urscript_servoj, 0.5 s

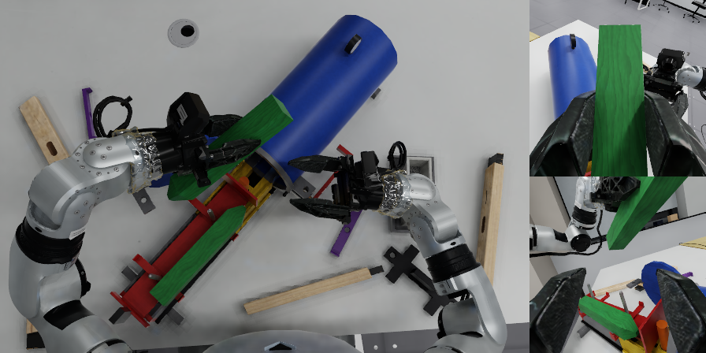R joints -18 -42 23 4 67 9 67, 260 -37 210, 11 96 27, 95 -2 -30, 54. L joints -54 52 -12 -8 -81 68 -22, 309 27 276, 29 -89 -35, -88 -40 27, 30. Camera 123 12 839, 23 -1 -97, -4 -100 0
servoj([-0.3103, -0.7280, 0.3963, 0.0740, 1.1657, 0.1610, 1.1706]) # right
rq_move(86) # right
servoj([-0.9338, 0.9041, -0.2157, -0.1393, -1.4206, 1.1797, -0.3869]) # left
rq_move(162) # left

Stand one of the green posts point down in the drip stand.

rq_move(84) # right
servoj([-1.0217, 0.7086, -0.2897, -0.0060, -1.3327, 1.0231, -0.5655]) # left
rq_move(207) # left
